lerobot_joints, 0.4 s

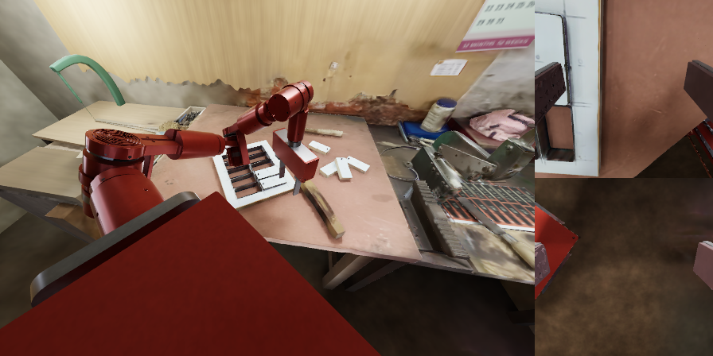R joints 165 -53 -104 -110 85 149 18, 369 -404 144, 22 4 -97, 61 -79 10, 94. L joints -146 -78 142 -114 -65 127 -66, 426 271 105, 1 0 -100, -27 -96 -1, 80. Torso joints 578. Base. Head 46 47. Camera 95 42 559, 48 48 -74, 71 -70 1
{"right_j1.pos": 165.4, "right_j2.pos": -52.9, "right_j3.pos": -104.0, "right_j4.pos": -110.5, "right_j5.pos": 85.3, "right_j6.pos": 148.7, "right_j7.pos": 17.9, "right_grip.pos": 100, "left_j1.pos": -146.5, "left_j2.pos": -78.1, "left_j3.pos": 141.9, "left_j4.pos": -113.7, "left_j5.pos": -65.1, "left_j6.pos": 127.4, "left_j7.pos": -66.1, "left_grip.pos": 85, "t1.pos": 577.6, "forward.pos": 0.0, "left.pos": 0.0, "turn_left.pos": 0.0, "pan.pos": 45.7, "tilt.pos": 46.9}

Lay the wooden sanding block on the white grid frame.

{"right_j1.pos": 165.4, "right_j2.pos": -52.9, "right_j3.pos": -104.0, "right_j4.pos": -110.5, "right_j5.pos": 85.3, "right_j6.pos": 148.7, "right_j7.pos": 17.9, "right_grip.pos": 100, "left_j1.pos": -148.8, "left_j2.pos": -81.6, "left_j3.pos": 145.1, "left_j4.pos": -108.1, "left_j5.pos": -63.4, "left_j6.pos": 124.0, "left_j7.pos": -45.7, "left_grip.pos": 85, "t1.pos": 577.6, "forward.pos": 0.0, "left.pos": 0.0, "turn_left.pos": 0.0, "pan.pos": 45.6, "tilt.pos": 46.8}
